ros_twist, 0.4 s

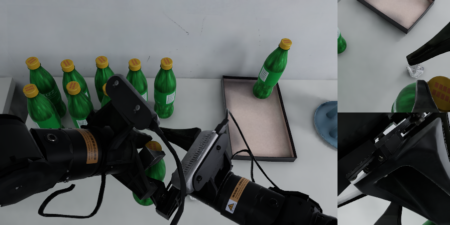R 200 -7 314, 56 80 -21, 82 -57 1, 76. L 200 -6 326, 38 -58 -72, -83 -56 1, 28. Camera 2 -8 721, 56 -6 -83, -4 -100 5

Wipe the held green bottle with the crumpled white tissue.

right_twist: {linear: {x: 0.008, y: -0.110, z: -0.129}, angular: {x: -0.31, y: 0.25, z: -0.21}}
right_gripper: {position: 0.076}
left_twist: {linear: {x: 0.065, y: 0.077, z: 0.015}, angular: {x: -0.02, y: 0.05, z: 0.27}}
left_gripper: {position: 0.000}
